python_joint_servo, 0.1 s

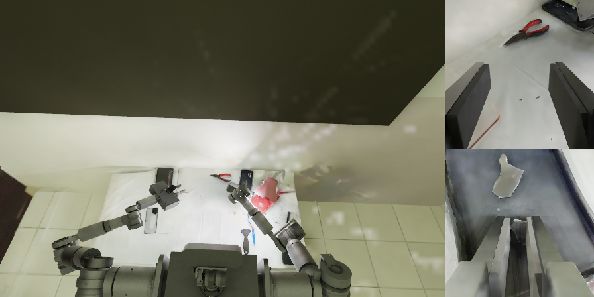R joints 139 -96 -133 -61 -8 86 65, 595 -159 21, 58 -28 -77, -44 -90 -1, 9. L joints -104 -44 152 -127 -1 36 -36, 497 209 189, 59 -64 -49, -73 -68 0, 32. Camera -80 -19 1435, 57 0 -82, 3 -100 2
right.servo_j([2.432, -1.680, -2.326, -1.072, -0.137, 1.500, 1.135])
right.gripper.move(0.009)
left.servo_j([-1.807, -0.776, 2.646, -2.216, -0.025, 0.626, -0.633])
left.gripper.move(0.032)

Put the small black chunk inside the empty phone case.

right.gripper.move(0.022)
